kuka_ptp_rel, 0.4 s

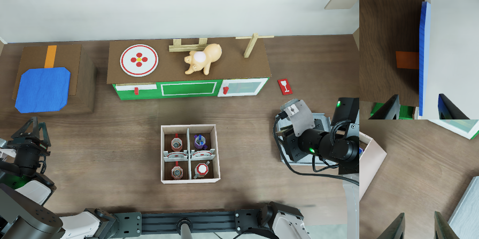R joints -17 59 62 -69 -21 -39, 228 -254 231, 45 23 -86, 45 -89 0, 23. L joints 55 91 23 56 54 -81, 301 454 164, 99 2 -13, 13 1 99, 34. Camera 68 28 791, 35 -1 -94, -3 -100 0

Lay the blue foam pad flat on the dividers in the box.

R: GRIP(23.0)
L: PTP_REL {A1 0.11, A2 0.20, A3 -0.10, A4 0.24, A5 0.10, A6 0.03}
L: GRIP(33.7)
